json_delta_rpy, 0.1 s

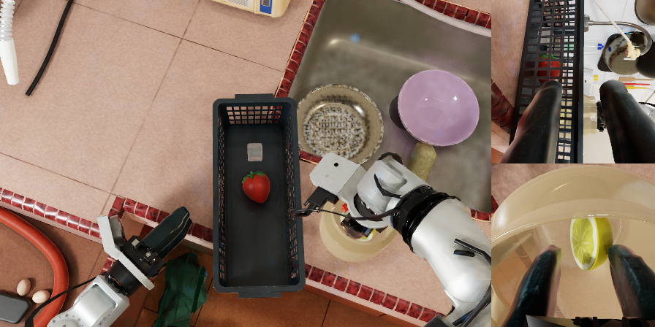R 282 -161 65, 0 0 -100, 79 -62 0, 33. L 275 99 73, 74 -67 -2, 1 -1 100, 28. Camera 76 5 922, 32 1 -95, 2 -100 0

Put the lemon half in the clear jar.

{"right": {"position": {"x": -0.4, "y": 0.9, "z": 1.0}, "rotation": {"roll": 0.5, "pitch": 0.3, "yaw": -0.1}, "grip": 0.47}}
